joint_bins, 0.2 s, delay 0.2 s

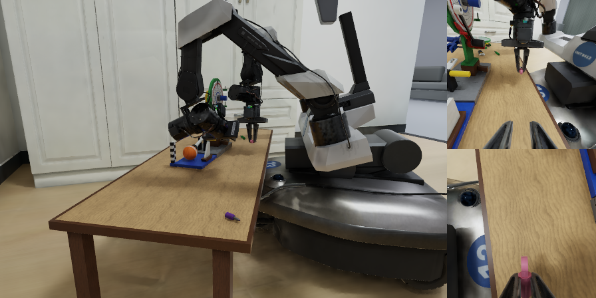R joints 55 127 -63 7 -7 -30, 196 -12 362, -4 21 -98, 99 -15 -8, 11. L joints -2 125 -56 28 -56 110, 243 190 407, -25 -82 -51, -97 20 15, 19. Camera 76 1048 600, 21 -95 -25, -98 -21 0

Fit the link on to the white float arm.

132 137 103 139 132 134 0 128 128 128 128 128 128 52
